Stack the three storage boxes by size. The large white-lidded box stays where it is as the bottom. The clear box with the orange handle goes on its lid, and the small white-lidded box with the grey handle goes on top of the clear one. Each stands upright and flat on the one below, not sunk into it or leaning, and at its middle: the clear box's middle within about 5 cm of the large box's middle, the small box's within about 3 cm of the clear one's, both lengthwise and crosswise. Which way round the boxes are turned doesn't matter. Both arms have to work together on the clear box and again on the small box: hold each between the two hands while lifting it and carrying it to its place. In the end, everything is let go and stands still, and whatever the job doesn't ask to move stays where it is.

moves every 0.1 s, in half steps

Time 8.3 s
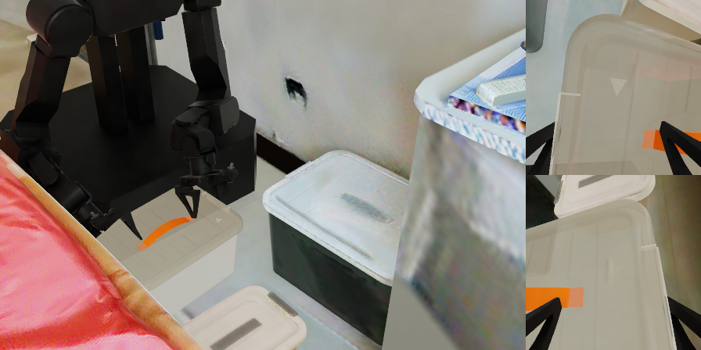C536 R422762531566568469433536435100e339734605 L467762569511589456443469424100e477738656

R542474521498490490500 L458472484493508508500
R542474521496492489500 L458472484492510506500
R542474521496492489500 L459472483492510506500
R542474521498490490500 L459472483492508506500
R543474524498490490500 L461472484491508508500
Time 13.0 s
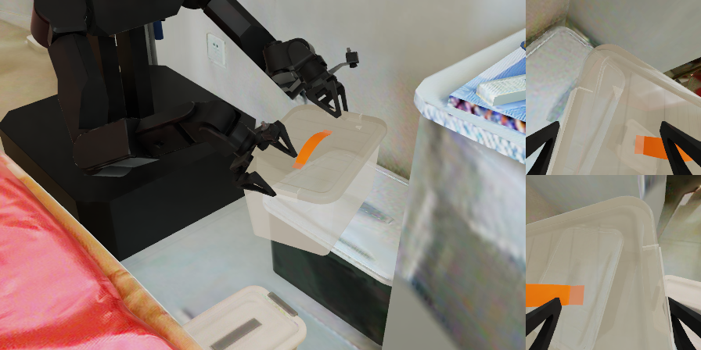C536 R516697520576564489458535416101e411699545 L549693571553561441473446420100e528702655

R612470588497472495500 L515500519492496501500
R612474591498472493500 L515504519493496499500e478538513
R611476592498474493500 L515508519493498502500e472542510
R608478592498474493500 L515514516493496505500
R605482590498474493500 L514522512493496505500
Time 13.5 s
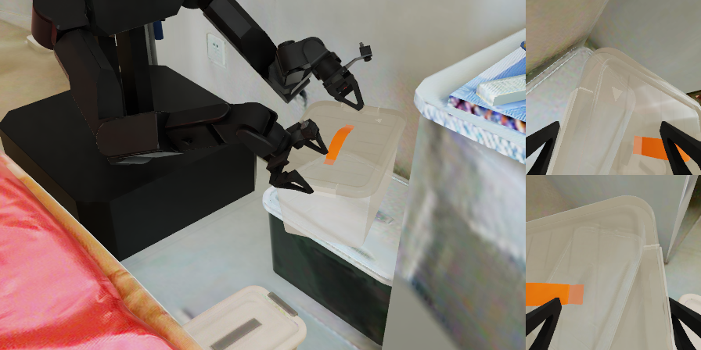C536 R533700526577564497468534412101e424692548 L561695581562557446480444419100e525709661

R605484593498474493500 L516526512496498502500
R592480592498476493500 L509524508495500503500
R585486591500478494500 L505534504496500505500e462544501
R581490587498478493500 L502536501496500505500e457546497
R567482581498480493500 L488534492496502507500
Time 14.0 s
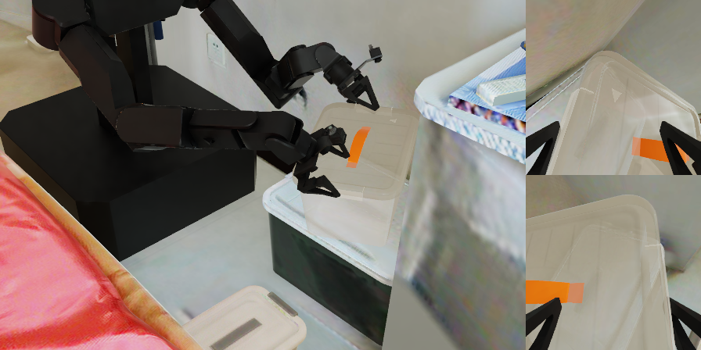C536 R546707532576565503475535410101e434687552 L570700588568555451486444419100e520716665

R556484573498482493500 L480536483496508507500
R553480570497484492500 L480536480496508505500
R550474571498484493500 L477530480498506506500
R546474569497484492500 L474524478498508506500
R541474565498486490500 L471524475496510505500
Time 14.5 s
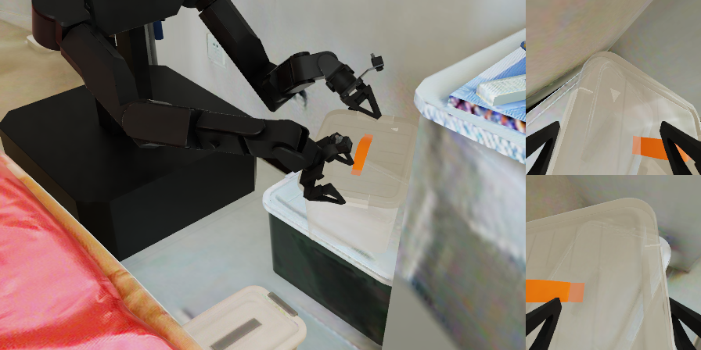C536 R548712533576565504476535409101e437685553 L572706590568555451487444418100e517719666

R538478566497486492500e522484511 L469526475496508505500
R537482567498486493500e521484513 L469524475498508506500
R531488565495484496500 L467522471498510506500
R532488560498486496500 L467520468498510506500
R531494562498488496500 L465520470496510507500
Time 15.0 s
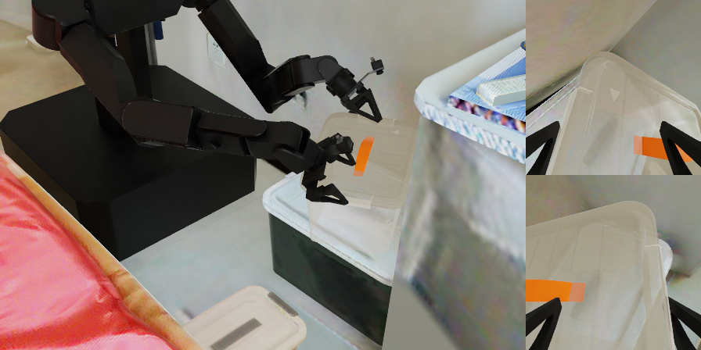C536 R550713533578563504477534409100e437684553 L572708590569554452487444418100e516721667

R531496562498488496500 L465520470496512507500
R530494563500486497500 L465520470496510507500
R528494565500486497500 L464518471498510506500
R528492565500488497500 L464516471498510506500
R528492565500488497500 L464516471498510506500
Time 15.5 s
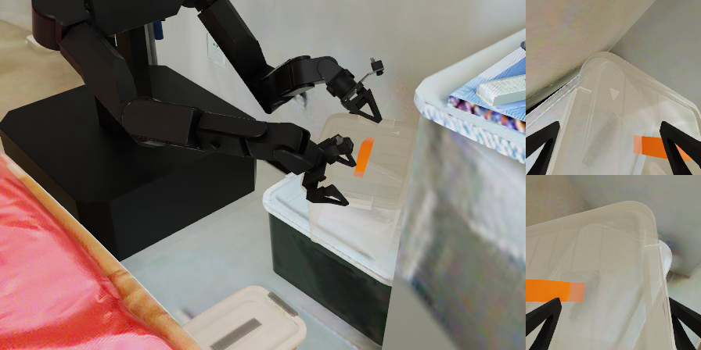C536 R550713533578563504478534408100e437684553 L573708590569554451487443419100e515721667

R528492565500488497500 L464518471496510507500
R528492565500488497500 L464518471498510509500
R528492565500486497500 L464516471498510509500
R528492565500486497500 L464516471499510507500
R528492565500488497500 L464516471498510506500
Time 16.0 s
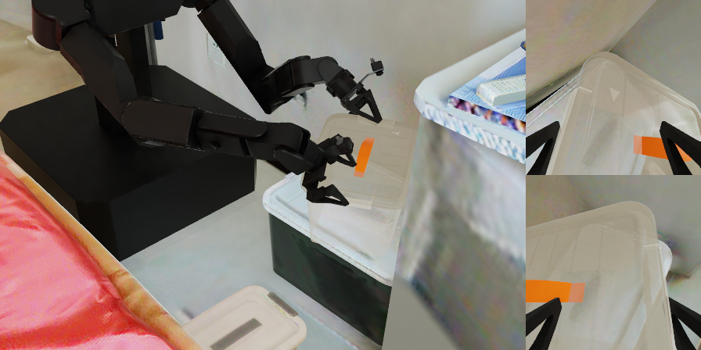C536 R550713533578562504477534409100e437683553 L572709590569554452487443419100e515722667

R528492565500488497500 L465514470498512506500
R521492545500486497500 L469514484498512506500
R515492529500486497500 L473514497499510507500
R507486501501490498500 L480510517499510507500
R499482477501494498500 L491506532499506504500
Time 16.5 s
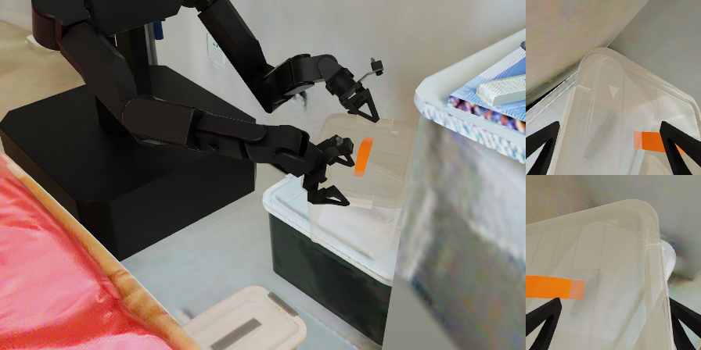C536 R549713533578562509483534408100e437682552 L571709591565555448485443419100e516721669

R498452472 L496472531
R500418473 L502438525
R482410478499500489500 L493426505498502493500
R457422473500500482500 L477424480496508489500
R449456474500502484500 L469456481500508494500
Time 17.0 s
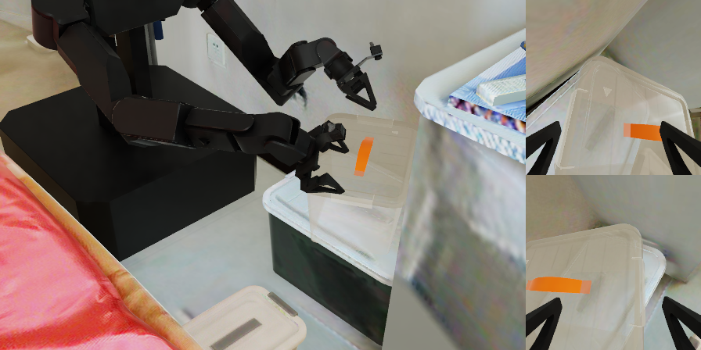C536 R545701528580559510485536408100e433680548 L569700594564557448484443419100e521716671

R446502479502502489500 L468478482501506496500
R450512490503500487500 L471478485501504493500e499496486
R447510491503500484500 L463478478501508493500e497498482
R445518478503504487500 L457484473500508494500
R444526472501506490500 L450484469500508494500
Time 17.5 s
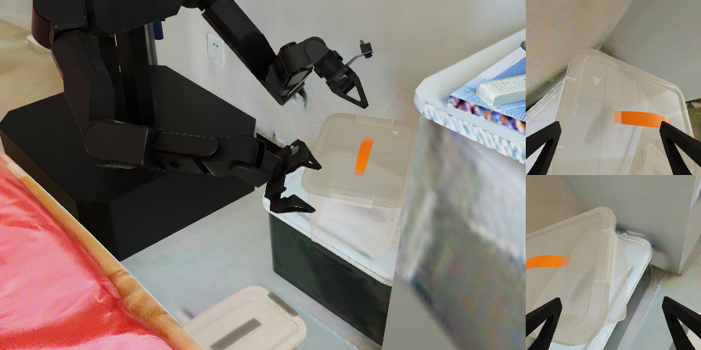C536 R529708520585552508483542411100e416693544 L562698591565556449479448417100e523714668

R449530476499506492500 L448486468500510497500
R455534482500506494500 L448486468500510494500
R458540479500508497500 L447488467500508494500
R460540478498510499500 L443492465501510496500
R465546477497512500500 L444492464501510496500e476512463
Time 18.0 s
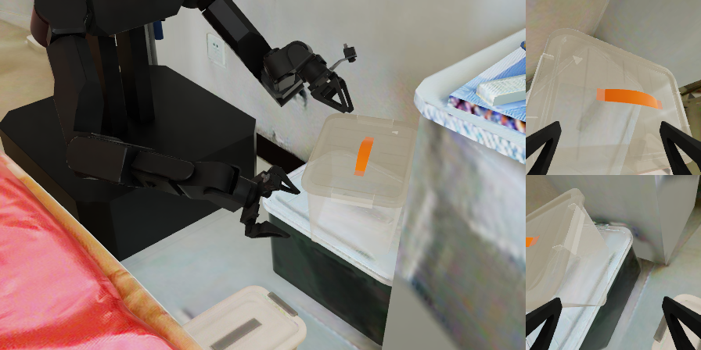C536 R518720514586550502477543413100e405701544 L552697585565555448474452416100e522713663

R469550475496512502500 L445492465500510494500e469520462
R471552475496514505500 L440506463499512502500
R475556470495516506500 L447508472503510500500
R478560470495516506500 L449510474503508497500
R478566470496516510500 L444512470503510497500e451532468
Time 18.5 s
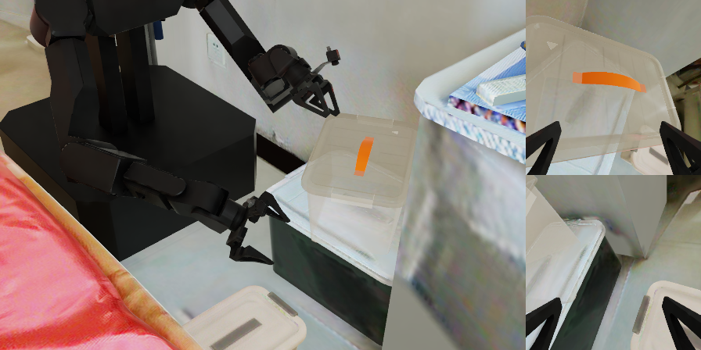C536 R511734507584553489464539415100e401706546 L542696578564553445466455417100e517715656

R481570467498518511500 L444516470503510500500e443540468
R487570470495518512500e515516516 L444532472502510507500
R491572474495518512500e522514517 L455530479503508503500
R500574484501518508500 L456526477504508498500
R503572484499518510500 L449530474506510500500e451530483
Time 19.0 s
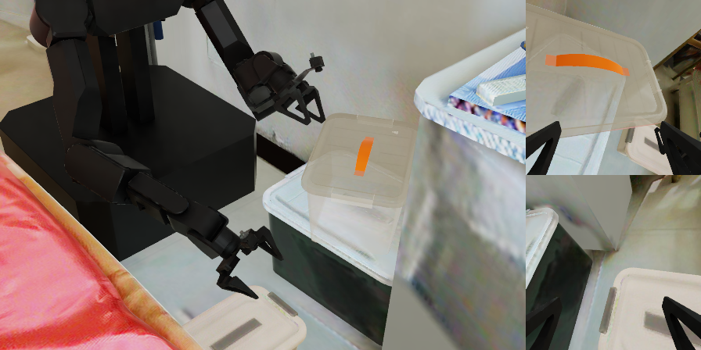C536 R506749498576559474448532421100e403708548 L533697572562552441460456419100e510720651

R502564480498516511500 L447536472506510502500e448532483
R506540490498510509500 L462536483502506507500
R512524492495506506500 L475528489503504503500
R519512490495506503500 L474530488504506501500
R519514493496506505500 L469534486506506502500
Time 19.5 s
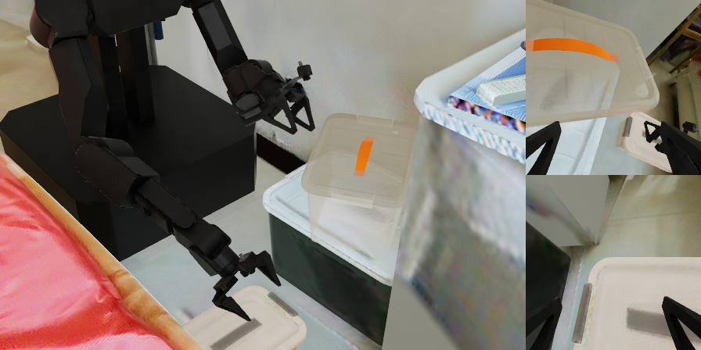C536 R504764494568564465437527428100e408708550 L525701567560552439455459421100e503723648

R518512497 L469536486506506505500
R517508499497502503500 L474528488505506504500
R514502496 L478524491503506503500
R520498499496502502500 L477524493503504503500
R520498499 L475526492505504504500
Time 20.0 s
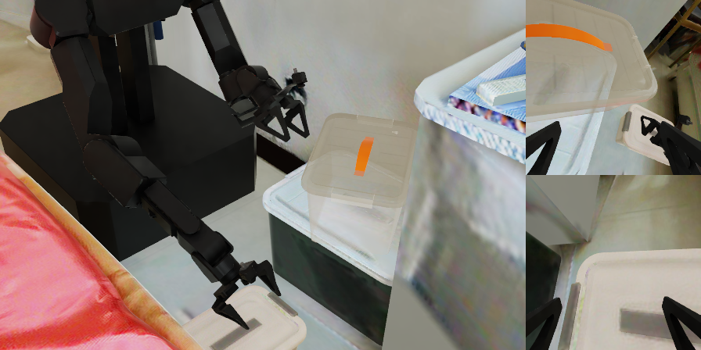C536 R503769493565566462433525430100e413707551 L522704565558553438453460422100e502724648

R521498500496500502500 L477524490505504504500
R520496499 L480522493
R517490499 L484520497
R517484502 L486518498
R519482503 L489516501
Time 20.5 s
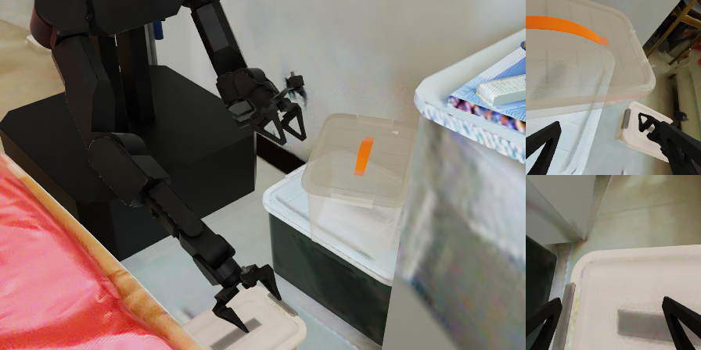C536 R503772493563567461432524431100e415706551 L520705563557554438452460422100e500725647

R520480502 L489516501
R519482503 L487516499
R520480502 L487516499
R520482502 L487516499
R520480502 L489516498
R520480502 L489516501
R520480502 L492512501
R520478502 L494508500
R520480502 L494508500
R520480502 L494508500
R520480502 L494508500
R520480502 L494508500
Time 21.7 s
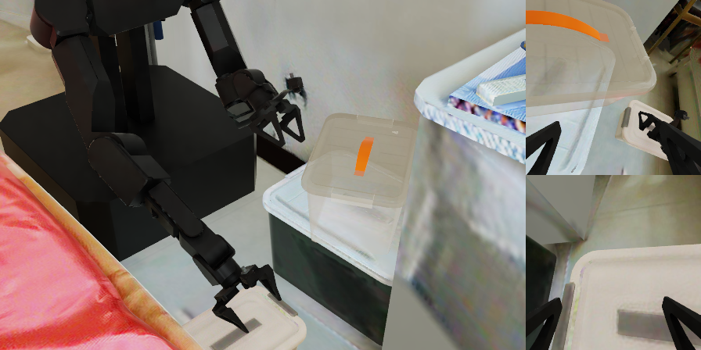C536 R503772493563567461432524431100e416706551 L519706563556554438452460422100e500725647

R520480502 L494508500
R520480502 L496504499
R520480502
R520480502
R519482503
